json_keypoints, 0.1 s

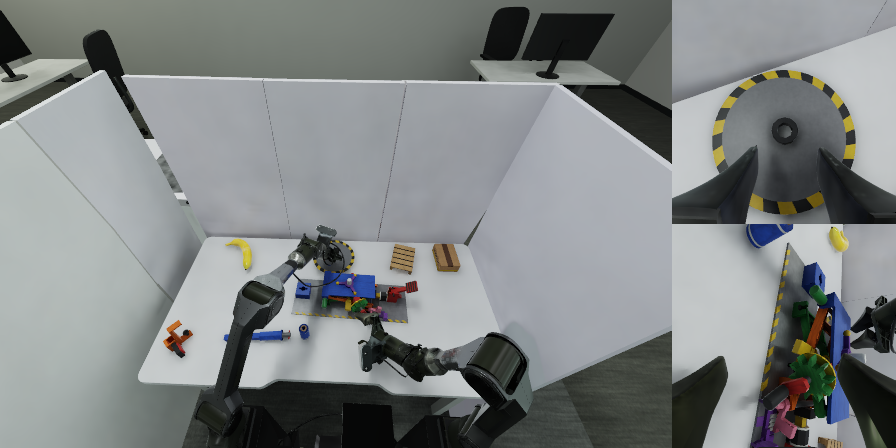R 253 -39 88, 59 61 -53, 57 15 81, 89. L 554 81 80, 53 -22 -82, -38 -93 1, 46. Camera -95 19 944, 68 4 -73, 5 -100 0
{"right": {"points": [182.0, -112.1, 151.8, 221.4, -46.8, 44.3, 283.8, -30.8, 132.2]}, "left": {"points": [490.1, 107.5, 177.8, 541.4, 49.9, 80.1, 566.5, 111.2, 79.6]}}

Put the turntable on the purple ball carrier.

{"right": {"points": [173.1, -110.2, 143.5, 218.0, -46.7, 37.0, 268.1, -19.6, 130.6]}, "left": {"points": [491.0, 107.0, 177.2, 541.9, 50.1, 78.8, 567.0, 112.1, 78.7]}}
